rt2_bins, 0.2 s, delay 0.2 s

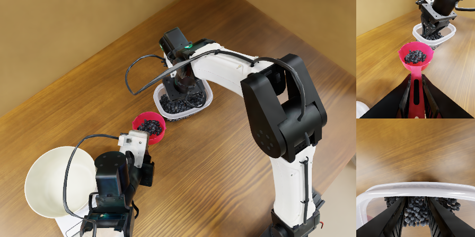R 448 -321 40, 25 0 -97, -35 -93 -9, 28. L 374 -128 84, 48 -67 -56, -81 -58 0, 19. Camera 145 -44 745, 32 -29 -90, -68 -74 0

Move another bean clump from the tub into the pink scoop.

0 128 128 127 128 128 127 177 128 128 128 128 128 128 255
